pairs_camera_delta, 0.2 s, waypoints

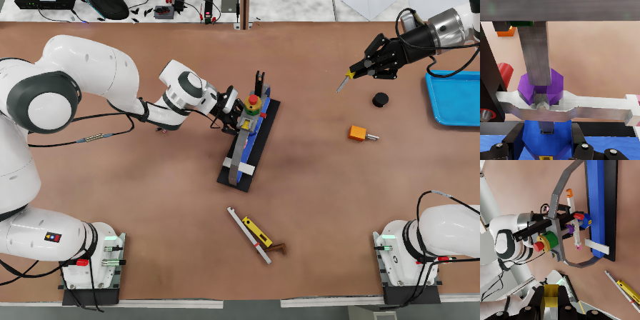R 310 -237 763, -83 30 48, 55 60 58, 16. L 32 -119 1054, 75 47 47, -34 88 -34, 49. Camera 1046, 0 -36 -93

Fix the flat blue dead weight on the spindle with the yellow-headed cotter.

R: position x=+0 y=+0 z=+0 rotation rx=+0.0 ry=-0.1 rz=+0.0 grip=-16 | L: position x=+0 y=-2 z=-8 rotation rx=+0.0 ry=+0.1 rz=+0.0 grip=-40
